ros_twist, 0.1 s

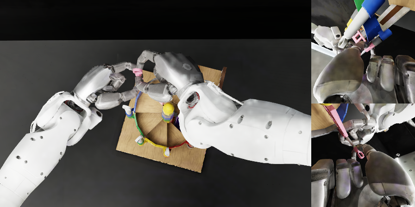R 487 78 263, 11 70 -71, -98 18 3, 11, tips -44 -85 192, -42 -103 193, -26 -77 96, -8 -80 90, 10 -86 79. L 486 75 194, 5 -96 -28, 100 6 -1, 11, tips -43 86 189, -43 107 191, -25 79 99, -6 81 93, 14 87 84. Camera 260 33 1030, 20 0 -98, 2 -100 0

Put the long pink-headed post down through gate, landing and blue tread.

right_twist: {linear: {x: -0.005, y: 0.000, z: -0.016}, angular: {x: 0.00, y: 0.00, z: 0.00}}
right_gripper: {position: 0.000}
right_thumb: {thumb_x: 0.000, thumb_y: 0.000, thumb_z: 0.000}
right_index: {index_x: 0.000, index_y: 0.000, index_z: 0.000}
right_middle: {middle_x: 0.000, middle_y: 0.000, middle_z: 0.000}
right_ring: {ring_x: 0.000, ring_y: 0.000, ring_z: 0.000}
right_little: {little_x: 0.000, little_y: 0.000, little_z: 0.000}
left_twist: {linear: {x: 0.000, y: 0.000, z: 0.000}, angular: {x: 0.00, y: 0.00, z: 0.00}}
left_gripper: {position: 0.000}
left_thumb: {thumb_x: 0.000, thumb_y: 0.000, thumb_z: 0.000}
left_index: {index_x: 0.000, index_y: 0.000, index_z: 0.000}
left_middle: {middle_x: 0.000, middle_y: 0.000, middle_z: 0.000}
left_ring: {ring_x: 0.000, ring_y: 0.000, ring_z: 0.000}
left_little: {little_x: 0.000, little_y: 0.000, little_z: 0.000}
